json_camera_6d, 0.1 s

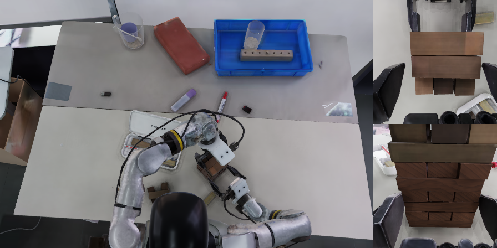R 108 167 1064, -63 -65 43, 77 -59 25, 70. L 87 111 996, 24 62 75, -77 59 -25, 79. Camera 1086, 0 -37 -93
{"right": {"position": [0.108, 0.167, 1.064], "rotation": [-0.090, -0.485, -0.870, 0.771, -0.587, 0.247], "gripper": 0.070}, "left": {"position": [0.087, 0.111, 0.996], "rotation": [0.594, 0.518, -0.616, -0.769, 0.590, -0.246], "gripper": 0.079}}

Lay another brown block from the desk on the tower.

{"right": {"position": [0.108, 0.168, 1.064], "rotation": [-0.092, -0.486, -0.869, 0.771, -0.587, 0.246], "gripper": 0.057}, "left": {"position": [0.087, 0.111, 0.996], "rotation": [0.594, 0.518, -0.616, -0.769, 0.590, -0.246], "gripper": 0.081}}
